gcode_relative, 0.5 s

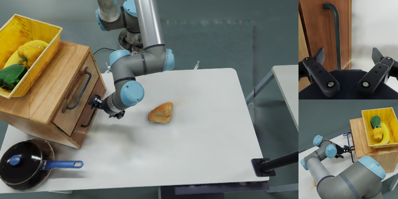R 569 136 104, 12 -57 -82, -16 80 -58, 88. Camera 787 497 887, -42 -22 -88, -45 89 -1

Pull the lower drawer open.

G91 G1 X2.5 Y-10.9 Z-22.4 A0.1 B0.0 C0.0 S87.6
